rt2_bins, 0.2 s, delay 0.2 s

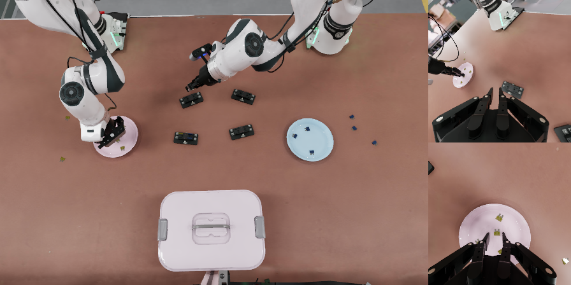R 476 -401 32, -1 -1 -100, 71 -71 0, 35. L 316 -88 148, -11 -60 -79, -70 61 -37, 18. Camera 869 28 1034, -35 -3 -94, -1 100 -2

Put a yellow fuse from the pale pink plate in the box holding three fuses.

0 128 128 126 128 128 128 156 128 128 128 128 128 128 205
